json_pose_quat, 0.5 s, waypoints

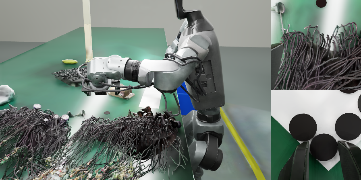R 143 -322 15, 28 31 -91, 72 -69 -1, 25. L 287 185 152, 16 -70 -70, -97 -23 1, 82. Camera 32 901 468, 19 -91 -37, -98 -20 0
{"right": {"position": [0.143, -0.322, 0.015], "rotation": [0.088, -0.899, -0.384, -0.191], "gripper": 0.025}, "left": {"position": [0.287, 0.185, 0.152], "rotation": [0.245, 0.725, -0.568, 0.304], "gripper": 0.082}}

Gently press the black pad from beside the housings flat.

{"right": {"position": [0.142, -0.326, 0.014], "rotation": [0.084, -0.901, -0.380, -0.190], "gripper": 0.019}, "left": {"position": [0.287, 0.185, 0.151], "rotation": [0.246, 0.725, -0.568, 0.304]}}
